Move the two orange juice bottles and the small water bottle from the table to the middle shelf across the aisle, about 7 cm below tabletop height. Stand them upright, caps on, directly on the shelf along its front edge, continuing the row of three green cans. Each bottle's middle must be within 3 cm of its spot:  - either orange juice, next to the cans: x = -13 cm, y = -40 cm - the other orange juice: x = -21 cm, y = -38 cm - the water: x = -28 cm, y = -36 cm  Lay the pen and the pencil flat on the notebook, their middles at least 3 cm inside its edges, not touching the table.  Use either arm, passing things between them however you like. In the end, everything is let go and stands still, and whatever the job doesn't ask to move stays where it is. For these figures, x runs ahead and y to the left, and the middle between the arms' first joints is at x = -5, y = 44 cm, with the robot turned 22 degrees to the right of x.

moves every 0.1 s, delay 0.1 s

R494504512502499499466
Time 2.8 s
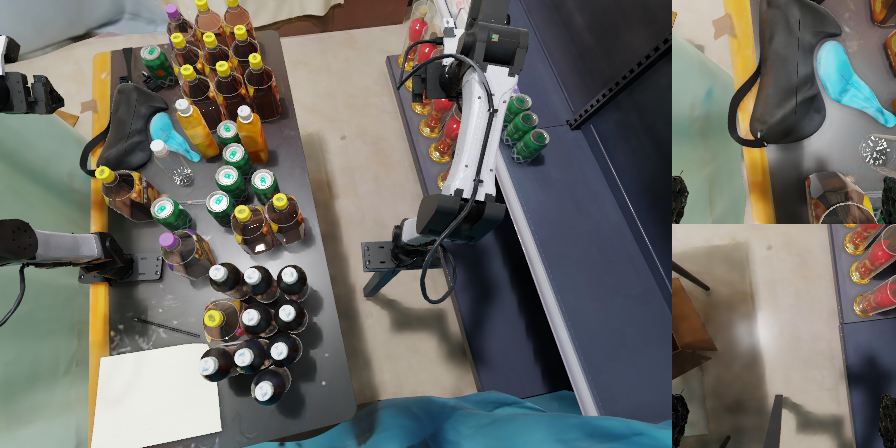C571 R553651377495589545600503505094 L352649360496588548600501507094

R488508525503497498466
R473508539507493498482
R462506548511490498500
R445503550514487499500
R434501550516486500500
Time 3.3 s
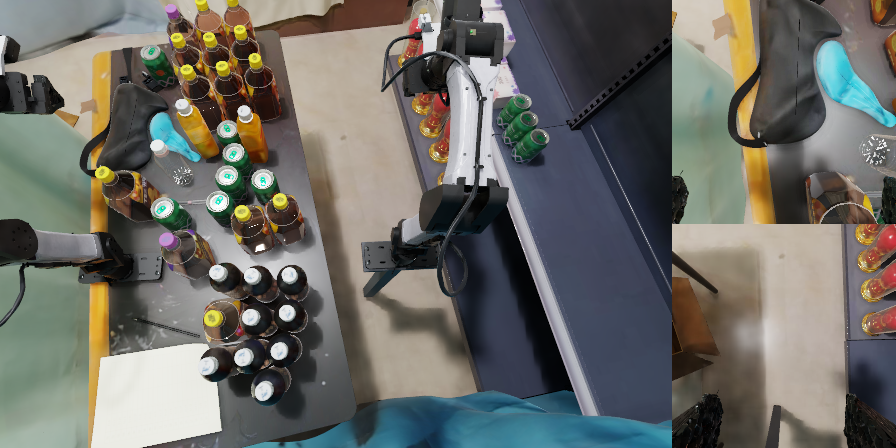C571 R540655387490587548598501519061 L352649360496588548600501507094

R425501545515485502500
R423502541514486502500
R422502533514487503500
R420502526514487504500
R419501518513487505500
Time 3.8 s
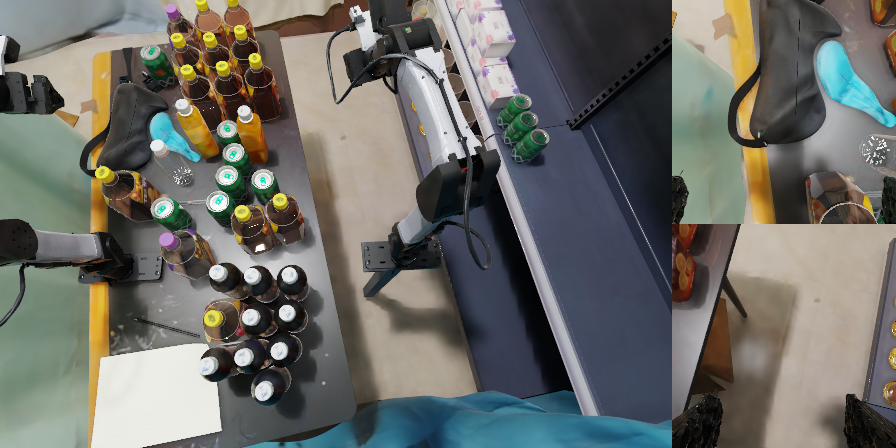C571 R507659398474580554589499545061 L352649360496588548600501507094

R417500514513488506500
R416499508512488507500
R415498503512488508500
R415492497512488509500
R414486494513489511500
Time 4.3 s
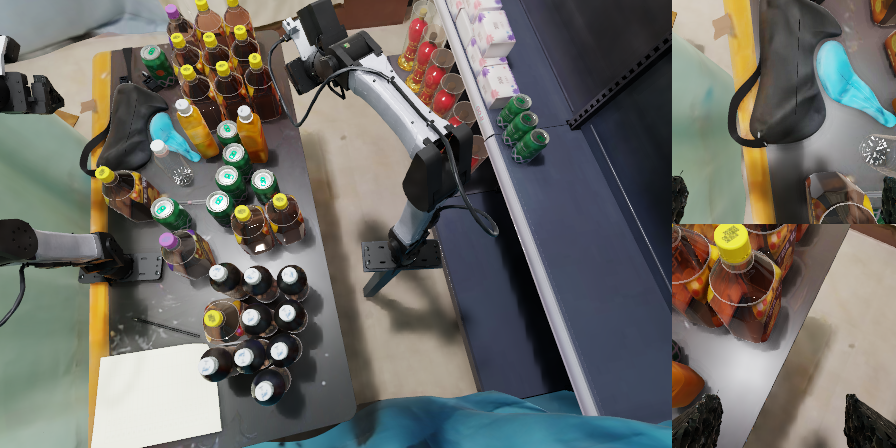C571 R473663396457573553577498564061 L352649360496588548600501507094

R415484488512489511500
R415481484512489513500
R417481478511490513500
R418484474510490513500
R420486468509490513500
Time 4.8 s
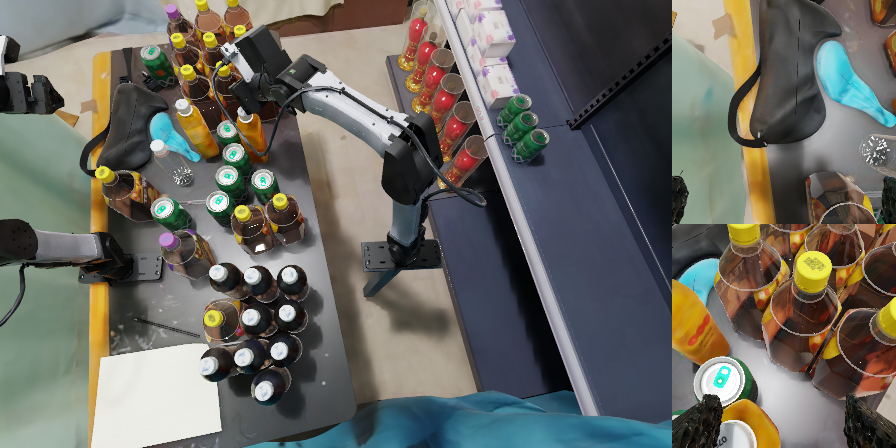C571 R441666384442566547562499578061 L352649360496588548600501507094

R422487465508490513500
R426488462507491513500
R427487460506491514500
R434489462505492513500
R439490465504493513500
